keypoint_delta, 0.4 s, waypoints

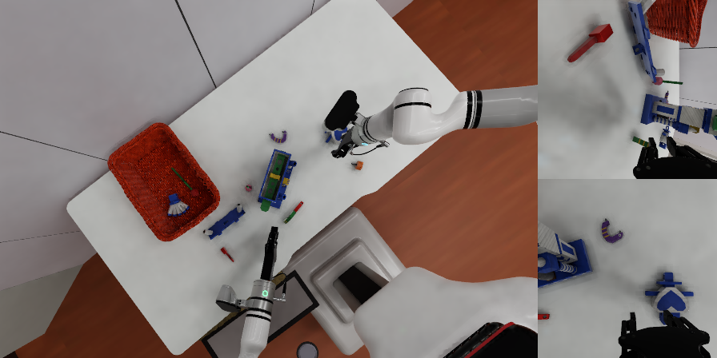R 208 766 172, -11 99 5, 54 2 84, 47. L 14 754 -82, 18 52 83, -8 -84 54, 22. Camera 825, 0 100 9, 100 0 0

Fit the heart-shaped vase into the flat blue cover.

R524502534516504492529501493 L467503504483512495491502499
